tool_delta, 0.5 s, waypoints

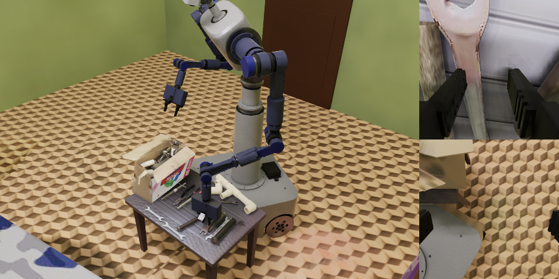R -233 1118 1924, -30 89 -34, -74 0 67, 82. L -16 1386 1301, 0 100 0, -85 0 53, 30. Base. Head 0 75. Camera 1408, 0 56 83, 100 0 0

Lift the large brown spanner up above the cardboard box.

R500500500499499501500 L493497498500500500501 B500500500 E500499
